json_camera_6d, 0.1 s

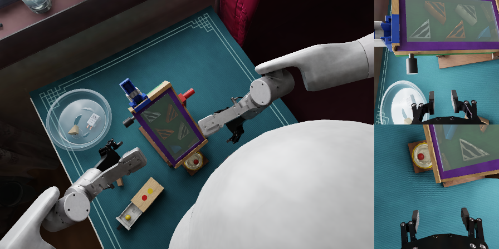R 114 13 797, -30 38 87, -50 -84 20, 70. L -188 76 747, 23 -40 89, 54 81 23, 29. Camera 916, 0 -26 -97
{"right": {"position": [0.114, 0.013, 0.797], "rotation": [-0.811, 0.379, -0.446, -0.501, -0.843, 0.195], "gripper": 0.070}, "left": {"position": [-0.188, 0.076, 0.747], "rotation": [0.809, -0.428, -0.403, 0.543, 0.808, 0.230], "gripper": 0.029}}

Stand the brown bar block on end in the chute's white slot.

{"right": {"position": [0.114, 0.013, 0.797], "rotation": [-0.812, 0.378, -0.445, -0.500, -0.844, 0.196], "gripper": 0.071}, "left": {"position": [-0.190, 0.098, 0.759], "rotation": [0.712, -0.554, -0.431, 0.676, 0.707, 0.207], "gripper": 0.029}}
